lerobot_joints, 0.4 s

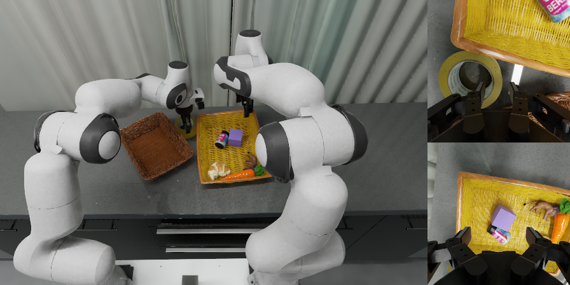R joints 2 6 6 -110 -1 116 39, 580 -224 204, 0 0 -100, -97 -25 0, 85. L joints -11 30 -16 -96 9 124 0, 607 17 74, -2 0 -100, -97 -26 2, 38. Camera -218 -88 982, 62 -1 -78, -4 -100 -1
{"right_j1.pos": 1.8, "right_j2.pos": 6.1, "right_j3.pos": 5.9, "right_j4.pos": -110.1, "right_j5.pos": -0.6, "right_j6.pos": 116.1, "right_j7.pos": 38.6, "right_grip.pos": 100, "left_j1.pos": -11.4, "left_j2.pos": 29.8, "left_j3.pos": -15.8, "left_j4.pos": -96.4, "left_j5.pos": 9.1, "left_j6.pos": 124.1, "left_j7.pos": -0.1, "left_grip.pos": 45}

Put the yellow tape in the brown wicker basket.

{"right_j1.pos": 1.8, "right_j2.pos": 6.1, "right_j3.pos": 5.9, "right_j4.pos": -110.1, "right_j5.pos": -0.6, "right_j6.pos": 116.1, "right_j7.pos": 38.6, "right_grip.pos": 100, "left_j1.pos": -11.8, "left_j2.pos": 32.5, "left_j3.pos": -15.4, "left_j4.pos": -97.4, "left_j5.pos": 10.0, "left_j6.pos": 128.3, "left_j7.pos": -1.1, "left_grip.pos": 45}
